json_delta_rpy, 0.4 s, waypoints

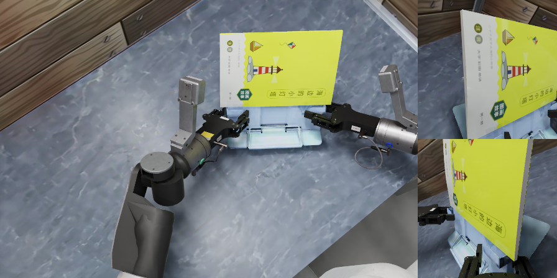R 328 -353 83, 84 42 -35, 21 -84 -50, 38. L 430 -203 88, 21 -84 -50, -84 -42 35, 43. Camera 184 52 965, 25 -19 -95, -60 -80 0

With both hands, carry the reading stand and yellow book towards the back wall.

{"right": {"position": {"x": 139.2, "y": 83.4, "z": -1.8}, "rotation": {"roll": -0.2, "pitch": 0.3, "yaw": 21.3}, "grip": 0.00}, "left": {"position": {"x": 77.5, "y": 109.7, "z": -1.6}, "rotation": {"roll": 0.2, "pitch": 0.3, "yaw": 21.1}, "grip": 0.00}}
